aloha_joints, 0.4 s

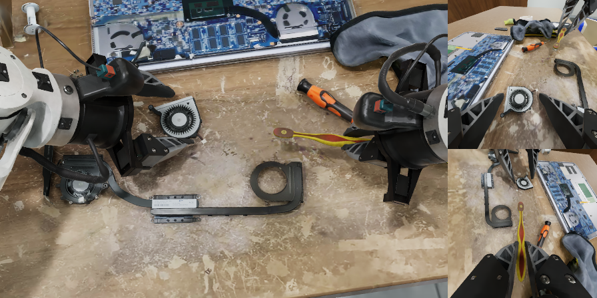R joints -76 -33 64 -114 1 42 53, 400 -181 60, 33 39 -86, 92 -32 21, 12. L joints 53 -62 -48 -73 -7 21 -60, 483 19 23, 12 -74 -66, -99 -17 1, 66. Camera 106 19 790, 39 -7 -92, -17 -99 0
[0.926, -1.082, -0.833, -1.270, -0.120, 0.366, -1.055, 0.80, -1.326, -0.577, 1.114, -1.991, 0.014, 0.733, 0.932, 0.15]

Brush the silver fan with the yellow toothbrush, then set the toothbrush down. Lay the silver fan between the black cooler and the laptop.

[0.918, -0.987, -0.884, -1.379, -0.158, 0.416, -1.110, 0.80, -1.681, -0.445, 1.358, -2.098, 0.154, 0.670, 0.774, 0.00]
